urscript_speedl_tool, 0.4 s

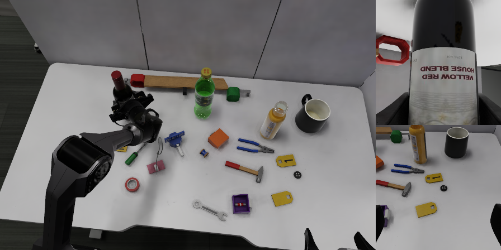R 317 692 81, 8 48 87, 100 -1 -8, 99. L -206 836 525, -47 49 74, -84 1 -54, 61. Camera 938, 0 89 46, 100 0 0

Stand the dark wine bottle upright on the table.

speedl(in_tool([0.000, 0.000, 0.000, 0.00, 0.00, 0.00]), a=5) # right
rq_move(0) # right
speedl(in_tool([-0.007, -0.002, -0.002, 0.01, 0.01, 0.00]), a=5) # left
rq_move(34) # left
